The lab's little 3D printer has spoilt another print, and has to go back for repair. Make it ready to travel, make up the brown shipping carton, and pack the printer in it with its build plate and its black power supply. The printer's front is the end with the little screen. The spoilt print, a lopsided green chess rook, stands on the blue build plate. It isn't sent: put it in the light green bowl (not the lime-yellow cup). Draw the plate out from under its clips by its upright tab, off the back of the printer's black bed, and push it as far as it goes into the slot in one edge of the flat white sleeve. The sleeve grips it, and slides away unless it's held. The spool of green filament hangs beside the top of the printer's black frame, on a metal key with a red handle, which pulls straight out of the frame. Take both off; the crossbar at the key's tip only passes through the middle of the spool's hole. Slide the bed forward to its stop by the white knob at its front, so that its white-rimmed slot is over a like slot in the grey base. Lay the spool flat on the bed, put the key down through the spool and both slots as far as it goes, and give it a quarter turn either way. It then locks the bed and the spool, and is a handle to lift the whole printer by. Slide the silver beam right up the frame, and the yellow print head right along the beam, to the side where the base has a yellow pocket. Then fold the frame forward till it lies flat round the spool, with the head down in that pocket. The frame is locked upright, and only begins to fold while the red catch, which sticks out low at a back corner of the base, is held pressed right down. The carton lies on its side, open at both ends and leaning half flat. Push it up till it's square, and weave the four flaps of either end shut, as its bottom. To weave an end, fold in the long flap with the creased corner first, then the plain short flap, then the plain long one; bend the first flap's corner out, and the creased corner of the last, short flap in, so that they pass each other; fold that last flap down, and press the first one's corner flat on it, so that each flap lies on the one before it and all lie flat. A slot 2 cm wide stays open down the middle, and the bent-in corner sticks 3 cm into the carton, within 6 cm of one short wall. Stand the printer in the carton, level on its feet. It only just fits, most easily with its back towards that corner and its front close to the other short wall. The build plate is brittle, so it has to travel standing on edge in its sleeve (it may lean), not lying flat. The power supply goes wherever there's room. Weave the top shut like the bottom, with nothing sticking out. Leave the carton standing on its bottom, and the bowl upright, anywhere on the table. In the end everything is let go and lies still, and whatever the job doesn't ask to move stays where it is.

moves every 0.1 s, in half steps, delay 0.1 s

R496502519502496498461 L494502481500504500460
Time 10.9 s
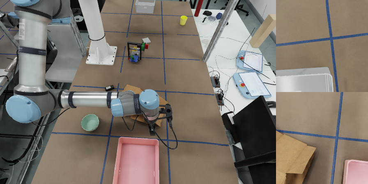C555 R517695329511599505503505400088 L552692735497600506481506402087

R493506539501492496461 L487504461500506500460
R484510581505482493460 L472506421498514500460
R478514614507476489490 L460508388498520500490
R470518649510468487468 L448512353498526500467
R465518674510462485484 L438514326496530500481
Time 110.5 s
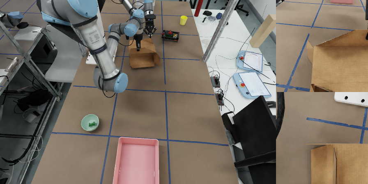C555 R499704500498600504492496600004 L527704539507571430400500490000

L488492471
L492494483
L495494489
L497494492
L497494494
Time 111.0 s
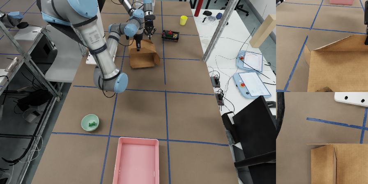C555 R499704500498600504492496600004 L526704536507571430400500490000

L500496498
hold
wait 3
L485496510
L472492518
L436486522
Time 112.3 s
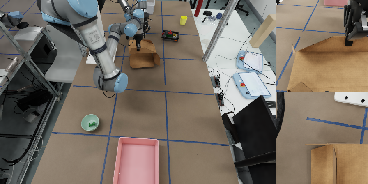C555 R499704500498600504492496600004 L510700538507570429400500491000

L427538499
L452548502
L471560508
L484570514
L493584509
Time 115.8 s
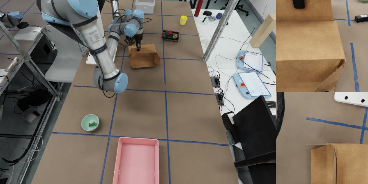C555 R499704500498600504492496600004 L485727534507570429400500491000

L525500475
L521512504504500501500
L518522528
L528542561508500501500
L535560588510500503500
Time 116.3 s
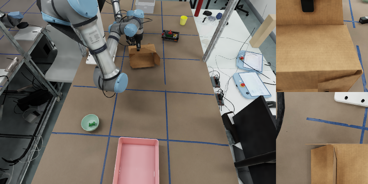C555 R499704500498600504492496600004 L489728532507571430400500491000

L544574599512500503500
L551584601514500502500
L552584576518500502500
L551580552520500502500
L543564519522500501500
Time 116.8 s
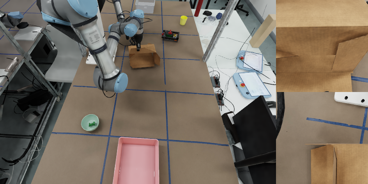C555 R499704500498600504492496600004 L496739545506576435400500491000

L534548494523500503500
L523530475518500502500
L516518468512500503500
L510500467504500501500
L508484469498500500500
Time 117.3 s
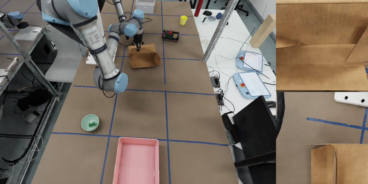C555 R499704500498600504492496600004 L500745543505582443400500491000

L506472465488500499500
L500500500500500500500
hold
L499504506
L499504508
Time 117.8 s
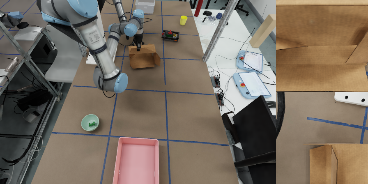C555 R500704500498600504492496600004 L500744543505581442400500491000

L498510514
L497510512
L499510512
L499508508
L499506506
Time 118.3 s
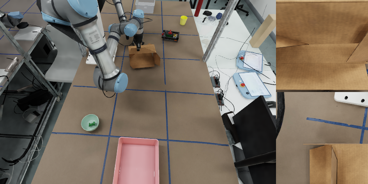C555 R499704500498600504492496600004 L500745544505582442400500491000

L499506504
L499506504
L499504504
L498504502
hold
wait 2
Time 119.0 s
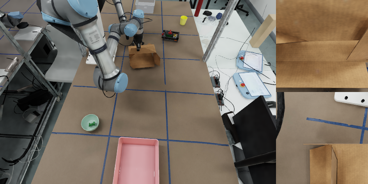C555 R499704500498600504492496600004 L500746544505582443400500491000

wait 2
L502498498504500500500
L503500496506500499500
L503500494510500501500
L503496490510500501500
L503498490512500501500
L503496490512500501500
L501496492510500501500
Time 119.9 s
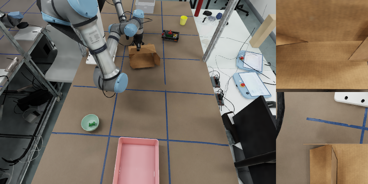C555 R499704500498600504492496600004 L500746544505585448400500491000

L501496494506500499500
L501490492
L501484492
L501480488498500500500
L501476488496500500500
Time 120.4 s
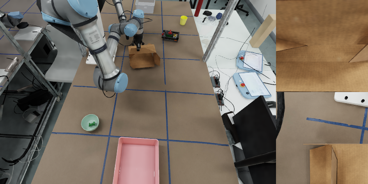C555 R499704500498600504492496600004 L500745543505587450400500491000

L502476486492500499500
L502476486490500499500
L502478486488500499500
L502480486486500500500
L503484488486500500500
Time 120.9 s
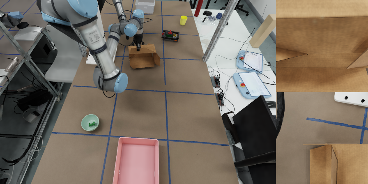C555 R499704500498600504492496600004 L500742541505584447400500491000

L503486490486500500500
L503490494490500499500
L501492496494500499500
L502496498
L502496500
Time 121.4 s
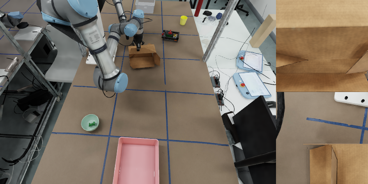C555 R499704500498600504492496600004 L500741539505581442400500491000

hold
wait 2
L503494492492500501500
L504490483488500499500
L505486477482500498500
L505484473478500499500
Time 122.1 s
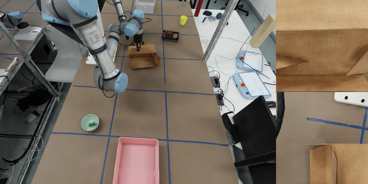C555 R499704500498600504492496600004 L500740538506579440400500491000

L506482467476500499500
L506482463476500499500
L505486461482500498500
L505488459486500500500
L502492468492500499500
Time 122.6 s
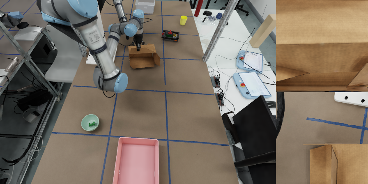C555 R499704500498600504492496600004 L501737534506572431400500491000

L501494476
L498498484
L499498490
L499500494
L498500496
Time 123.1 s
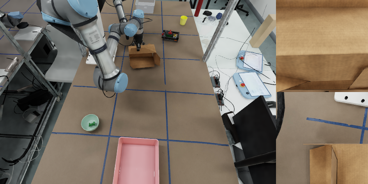C555 R499704500498600504492496600004 L502737531507571429400500491000

hold
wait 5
L516502516
L532502532
L562502561
L587504586
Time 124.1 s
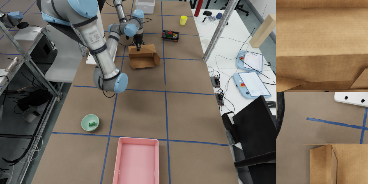C555 R499704500498600504492496600004 L503737532507570429400500491000

L609504601
L624504612
L636504610
L644504609
L655504598
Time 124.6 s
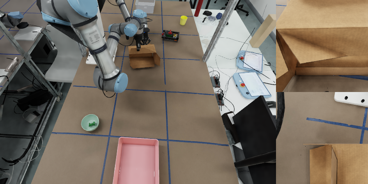C555 R499704500498600504492496600004 L521738547507570429400500491000

L662502585
L662500559
L662500537
L635498500
L611496468
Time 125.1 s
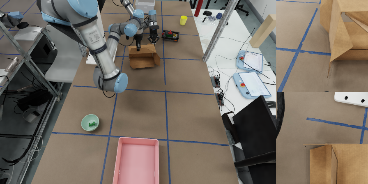C555 R499704500498600504492496600004 L544738557507570429400500491000

L563496436
L523496411
L487496407
L461498410
L448500438
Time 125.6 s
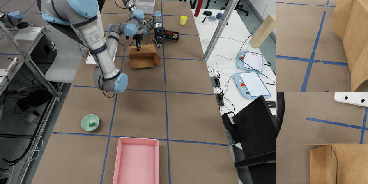C555 R499704500498600504492496600004 L550738546506571429400500491000

L441498463
L428500489
L418502508
L408504505
L403502498
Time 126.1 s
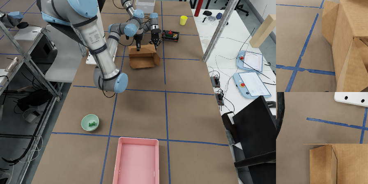C555 R499704500498600504492496600004 L540738542507570429400500491000

L407502477
L413502460
L431502448
L446502440
L466502454
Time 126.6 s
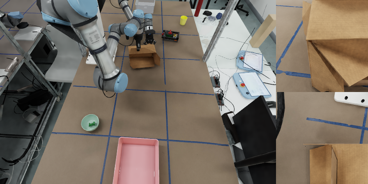C555 R499704500498600504492496600004 L527739537507571429400500491000

L479500464
L485484494
L488472518
L484442548
L479422575
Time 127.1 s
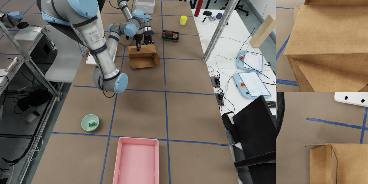C555 R499704500498600504492496600004 L524737534507570429400500491000

L475392580
L471370576
L471368544
L474370515
L488404481
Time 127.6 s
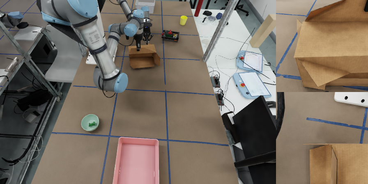C555 R499704500498600504492496600004 L520720543507570429400500491000

L499436458
L513478456
L521508459
L525528475
L527540489
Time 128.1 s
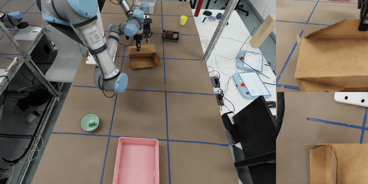C555 R499704500498600504492496600004 L521714538507570429400500491000

L528544495
L528544495
L527544491
L528542484
L525536477
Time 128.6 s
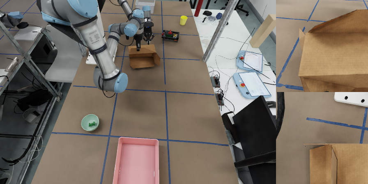C555 R499704500498600504492496600004 L525721536507570429400500491000

L522530469
L517520476
L512512482
L507506489
L503502494
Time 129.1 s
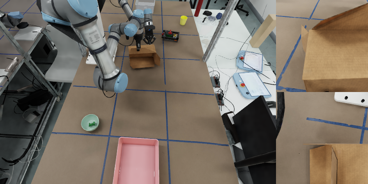C555 R499704500498600504492496600004 L527724533507571429400500491000

hold
hold
hold
hold
hold
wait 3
